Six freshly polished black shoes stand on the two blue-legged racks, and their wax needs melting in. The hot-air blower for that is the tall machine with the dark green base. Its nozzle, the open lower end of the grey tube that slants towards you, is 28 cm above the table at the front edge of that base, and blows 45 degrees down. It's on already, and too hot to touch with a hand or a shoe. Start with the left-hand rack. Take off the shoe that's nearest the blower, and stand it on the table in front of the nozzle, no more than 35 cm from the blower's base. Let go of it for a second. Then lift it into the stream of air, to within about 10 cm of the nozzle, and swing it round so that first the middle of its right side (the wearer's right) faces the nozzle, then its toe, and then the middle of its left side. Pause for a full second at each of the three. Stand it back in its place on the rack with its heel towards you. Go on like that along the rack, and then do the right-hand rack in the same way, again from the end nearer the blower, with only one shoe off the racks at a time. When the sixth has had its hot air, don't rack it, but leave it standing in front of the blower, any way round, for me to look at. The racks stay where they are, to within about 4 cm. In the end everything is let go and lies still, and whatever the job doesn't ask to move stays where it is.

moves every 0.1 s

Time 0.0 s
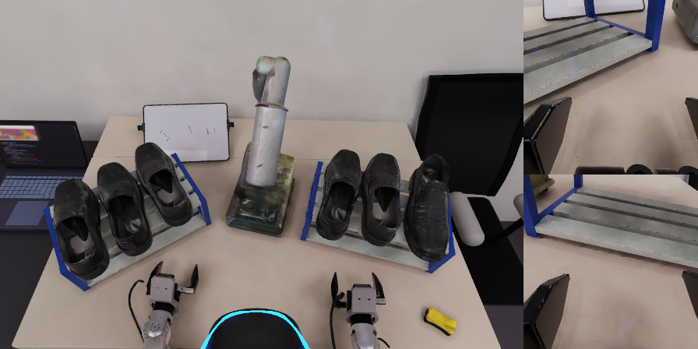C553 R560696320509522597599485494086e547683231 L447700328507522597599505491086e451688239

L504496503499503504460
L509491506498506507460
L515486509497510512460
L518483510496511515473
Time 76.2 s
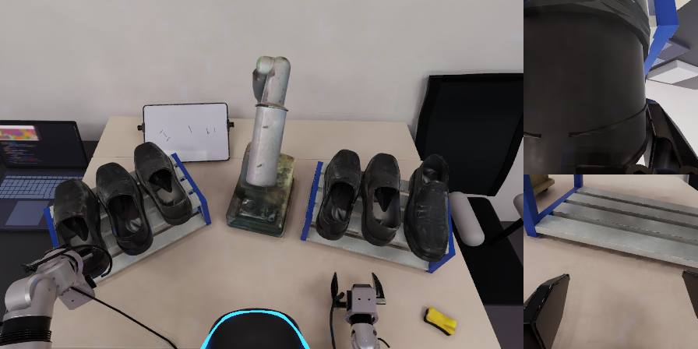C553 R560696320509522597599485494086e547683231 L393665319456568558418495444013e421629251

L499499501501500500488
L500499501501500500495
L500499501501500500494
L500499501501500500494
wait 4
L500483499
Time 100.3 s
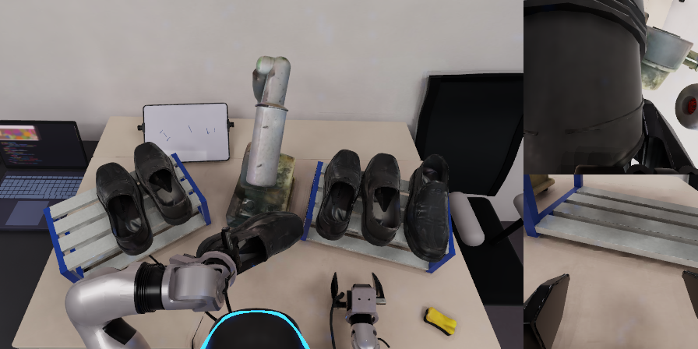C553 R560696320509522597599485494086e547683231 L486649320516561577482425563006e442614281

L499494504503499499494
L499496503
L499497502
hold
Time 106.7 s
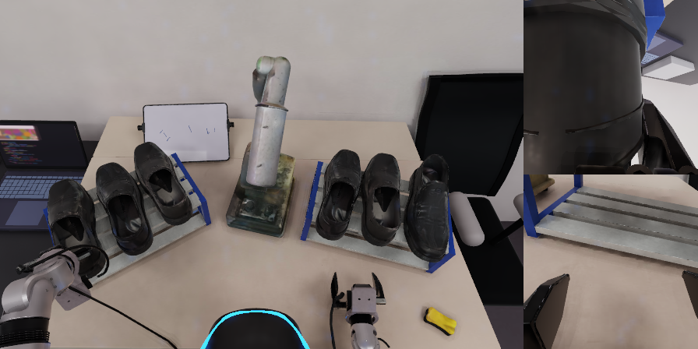C553 R560696320509522597599485494086e547683231 L391663318453567557419493442006e421629251

L506501504501502498494
L504500503
L502499502
hold
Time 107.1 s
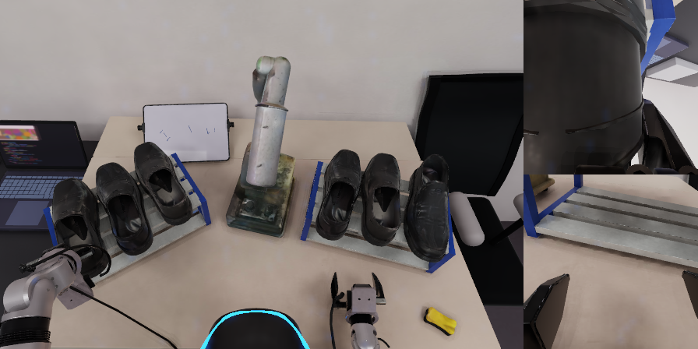C553 R560696320509522597599485494086e547683231 L392664319455568558418494443006e421629251

hold
hold
hold
R501494500502498496460 L500495500500500500529
R502488501504496492460 L500490499500500500529
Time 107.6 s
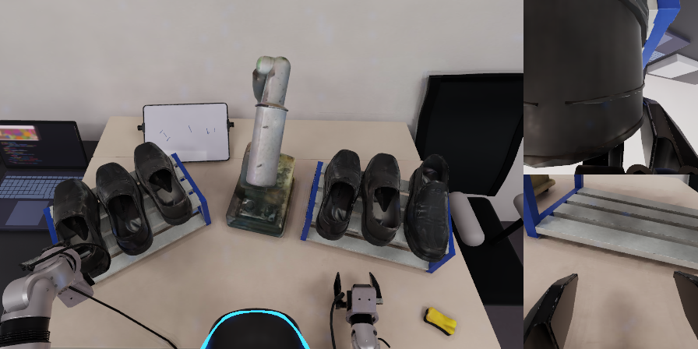C553 R560695321508521598598483496062e547682231 L392661320455565561418496443022e421629251

R502480501506493486460 L502485494498500499521
R503476502507492483473 L503484489495500499500
R502473502507492480485 L506479484495500499500
R500471503507492479495 L509477478495500499500
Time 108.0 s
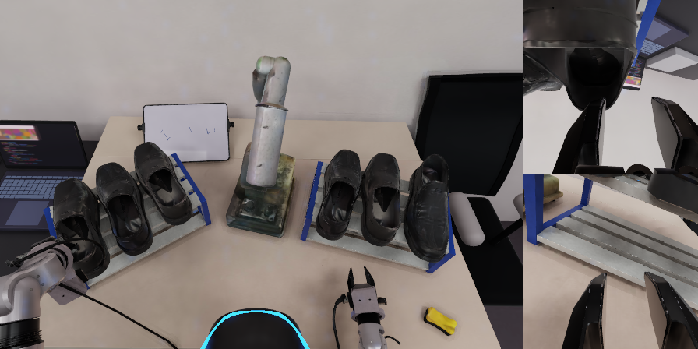C553 R561688321502512599593464503026e551680231 L393652318455565561418497443034e421629250

R499470503507492478500 L513481474495501499500
R498469504507493478500 L514486472495501500500
R498467504507493478500 L515493474495502500500
R497467504506494478500 L516497476496503500500
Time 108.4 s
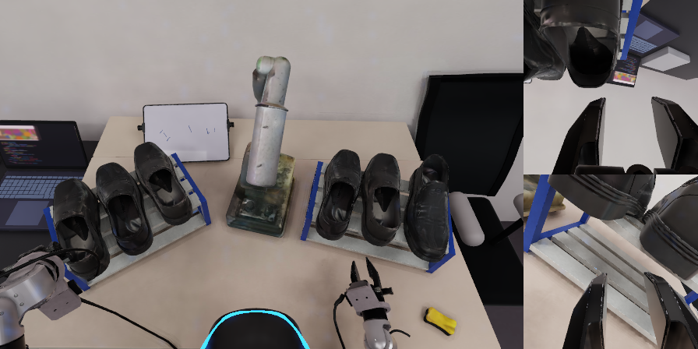C553 R560677323494505600581442507026e557677231 L397645309454566560419498441034e421629246

R497464504506495477500 L511501485496503500500
R497463503505496477500 L508504493496503501500
R498461502505496476500 L504506498495503501500
R499460502505497476500 L503507498495502501500
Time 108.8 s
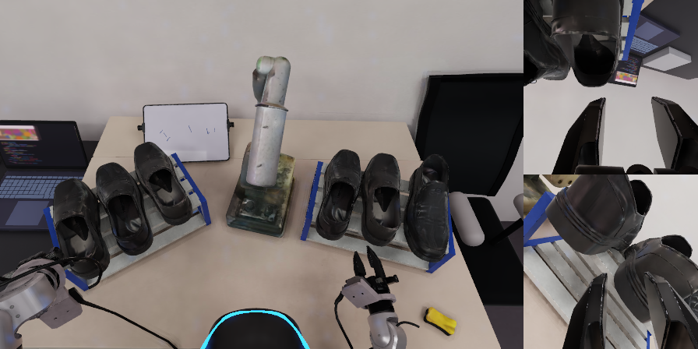C553 R557665324488501599561421509026e563673233 L399644307455566561419497442034e421630244

R503458505504498477500 L502507498496501500500
R506457508503500477500 L502507499496501500500
R508469507502501484500 L501506499496501500500
R508472511501502485500 L500505498497501501500
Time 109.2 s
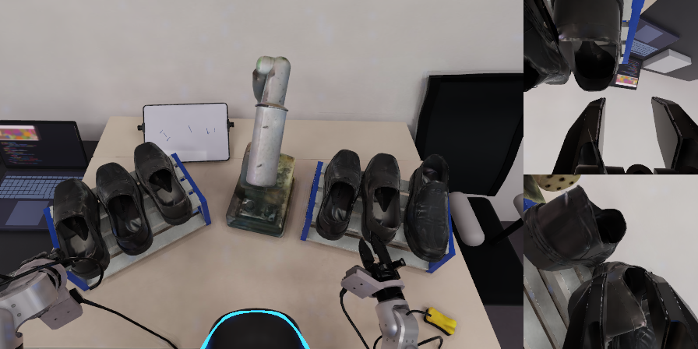C553 R557653326484502599541409508026e570667239 L399645307455567559418496443034e421630244

R507469516500502483500 L500503499
R507472515500503485500 L499502499
R503481518497503485500
R497486524494502483500
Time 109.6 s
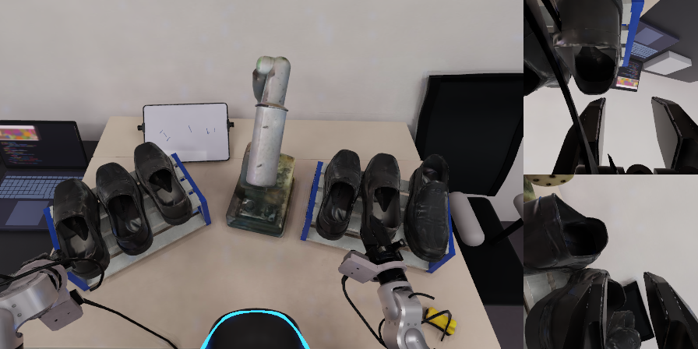C553 R556645331483505598526404509026e574661246 L399645306456568559418495443034e421630244

R490487526492500479500
R491494522490501480500
R491497517489502480500
R491497514489502480500
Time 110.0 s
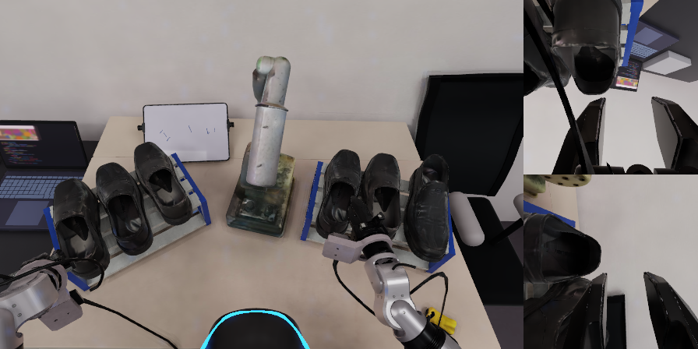C553 R547640338481519596498402519026e577647258 L399645306455568559418495443034e421630244

R493501511489502481500
R494504510489502480500
R496505510490503479500
R498505510491503478500
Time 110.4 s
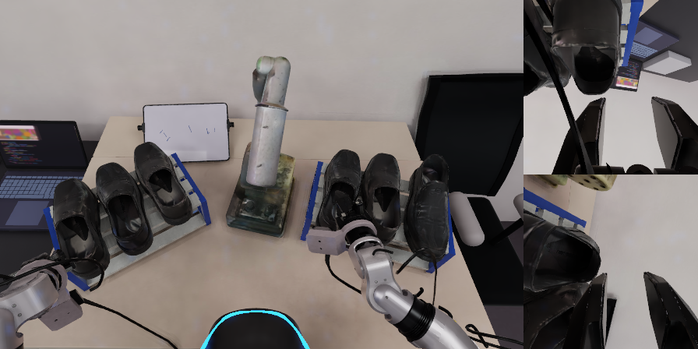C553 R540640341486536592471409531026e575638267 L399645306455568559418495443034e421630244

R502506510491503477500
R503504510492502477500
R506502510494502477500
R507500509495502477500
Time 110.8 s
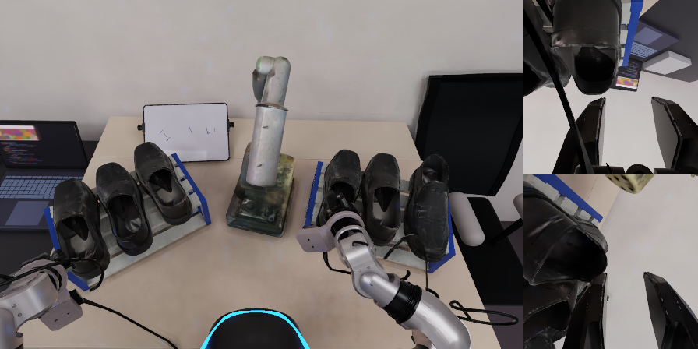C553 R538643343494547588450422538026e572636273 L399645306455568559418495443034e421630244

R510498508496501477500
R511496507496500477500
R514495506496500478500
R515494505496499478500
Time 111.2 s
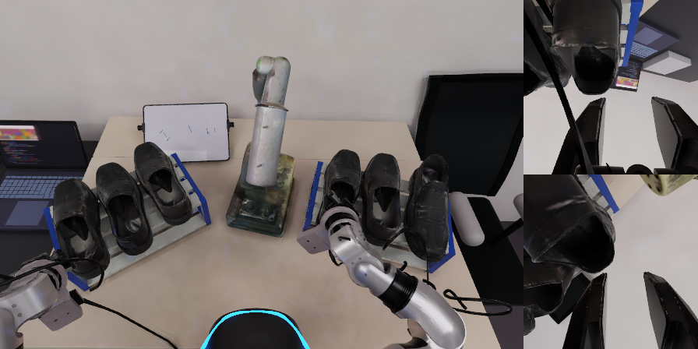C553 R540645345506553584429443541026e570634276 L399645306455568559418495443034e421630244

R519493502495498479500
R521493500494497479500
R525493496493497480500
R524495493492497481500
